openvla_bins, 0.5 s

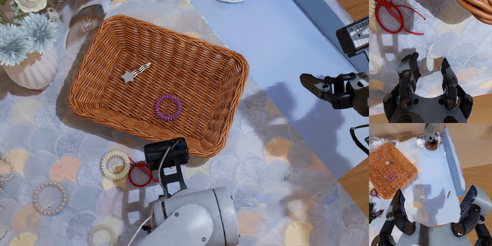R 229 -95 768, -37 -55 75, 90 -42 13, 121. L 3 149 894, -5 9 99, 97 -21 7, 47. Camera 916, 0 -29 -96

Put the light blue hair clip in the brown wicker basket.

128 128 128 128 128 128 255 128 128 130 128 129 127 0
